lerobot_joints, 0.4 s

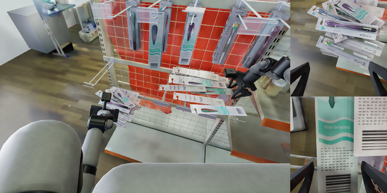R joints -32 47 -19 -71 -15 0 -81, 570 -366 811, 7 30 -95, 99 -15 2, 69. L joints 18 16 2 -114 -3 45 -3, 538 271 693, 74 11 -66, -3 -98 -21, 89. Torso joints 707. Base. Camera 62 60 1305, 69 0 -72, 1 -100 0
{"right_j1.pos": -32.0, "right_j2.pos": 47.3, "right_j3.pos": -18.6, "right_j4.pos": -70.9, "right_j5.pos": -15.4, "right_j6.pos": 0.5, "right_j7.pos": -80.5, "right_grip.pos": 76, "left_j1.pos": 17.8, "left_j2.pos": 16.0, "left_j3.pos": 1.9, "left_j4.pos": -114.4, "left_j5.pos": -3.2, "left_j6.pos": 44.6, "left_j7.pos": -2.6, "left_grip.pos": 99, "t1.pos": 707.1, "forward.pos": 0.0, "left.pos": 0.0, "turn_left.pos": 0.0}

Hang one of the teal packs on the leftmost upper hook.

{"right_j1.pos": -32.0, "right_j2.pos": 47.3, "right_j3.pos": -18.3, "right_j4.pos": -70.8, "right_j5.pos": -15.1, "right_j6.pos": -0.4, "right_j7.pos": -80.3, "right_grip.pos": 46, "left_j1.pos": 17.8, "left_j2.pos": 16.0, "left_j3.pos": 1.9, "left_j4.pos": -114.4, "left_j5.pos": -3.2, "left_j6.pos": 44.6, "left_j7.pos": -2.6, "left_grip.pos": 99, "t1.pos": 707.1, "forward.pos": 0.0, "left.pos": 0.2, "turn_left.pos": 0.0}
